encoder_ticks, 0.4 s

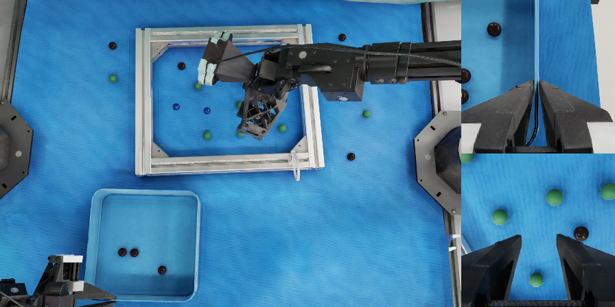R joints -12 15 17 -1 46 7, 92 -48 69, 6 19 -98, 95 -30 -1, 28. L joints -65 8 44 -104 -44 54, -258 193 62, 0 -73 -68, -100 0 0, 3. Camera -159 11 791, 21 -3 -98, 2 -100 3
1914,2219,2246,2035,2569,2124,28,1313,2141,2552,864,1550,2661,3

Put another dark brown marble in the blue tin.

1869,2212,2290,2043,2536,2083,28,1313,2141,2552,864,1550,2661,0
